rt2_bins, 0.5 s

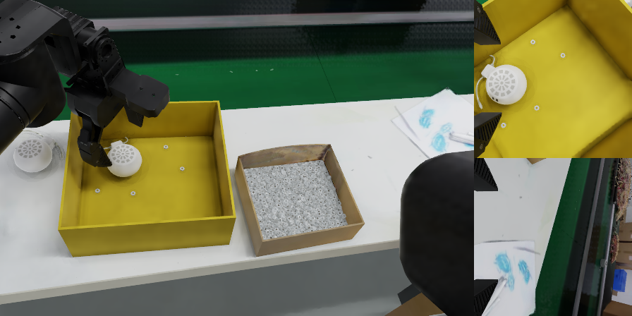R 379 -437 132, 76 33 -57, 40 -92 0, 108. L 505 239 83, 10 -11 -99, -78 61 -15, 87. Camera 34 185 712, 54 -20 -82, -18 -98 12

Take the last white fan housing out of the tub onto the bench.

0 128 128 128 128 128 128 0 128 127 118 130 126 120 47
